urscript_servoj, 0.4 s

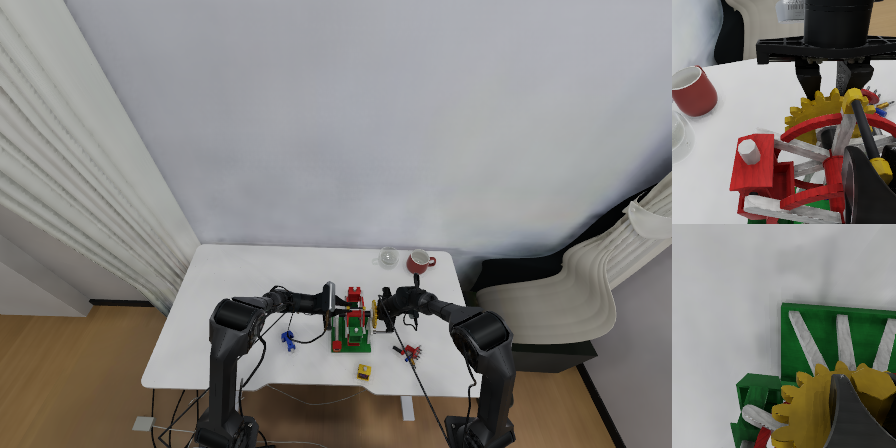R joints 23 116 -64 19 28 98, 354 -108 147, 17 25 -95, -98 -1 -18, 18. L joints -15 122 -59 84 -59 -22, 339 6 222, 8 -92 -38, -98 -1 -18, 11. Camera -63 62 1103, 66 -1 -75, 1 -100 2
servoj([0.4076, 2.0254, -1.1221, 0.3303, 0.4912, 1.7022]) # right
rq_move(209) # right
servoj([-0.2602, 2.1253, -1.0363, 1.4605, -1.0280, -0.3863]) # left
rq_move(227) # left

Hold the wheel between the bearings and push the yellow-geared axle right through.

servoj([0.4071, 2.0248, -1.1208, 0.3404, 0.4915, 1.6934]) # right
rq_move(174) # right
servoj([-0.2602, 2.1253, -1.0363, 1.4605, -1.0293, -0.3863]) # left
rq_move(192) # left
